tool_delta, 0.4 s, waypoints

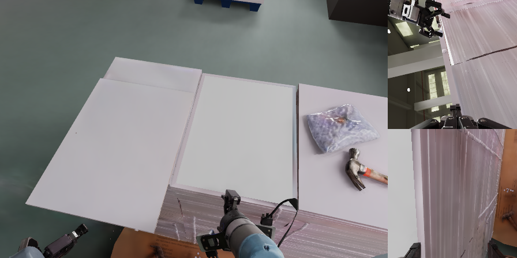R 88 754 210, -13 84 52, -15 51 -85, 88. L -306 725 153, 70 -1 71, -15 97 17, 0. Camera 768, 0 83 56, 100 0 0

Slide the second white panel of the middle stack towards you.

R534465542540527499499 L501500500500499500499
